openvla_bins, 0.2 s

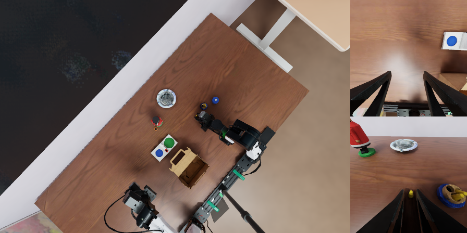R 135 0 1340, -71 -46 53, 60 -80 10, 26. L -160 390 1121, -18 -3 98, 67 -73 11, 62. Camera 1345, -1 -13 -99

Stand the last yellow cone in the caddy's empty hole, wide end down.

129 129 124 128 128 128 69 128 128 128 128 128 128 163
